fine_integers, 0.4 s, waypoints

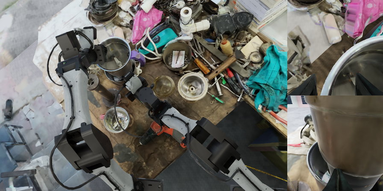R 441 295 149, 65 74 -14, 75 -66 0, 0. L 532 380 240, 65 -5 -76, 1 -100 8, 45. Camera 165 67 937, 25 17 -95, 5 -99 -17
44137,29458,14886,-18497,-8346,-16117,0,53165,38029,24030,28814,556,10598,4451

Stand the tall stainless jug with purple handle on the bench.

43982,28787,12245,-18999,-8437,-15807,0,53119,37914,23109,28931,792,10378,4524
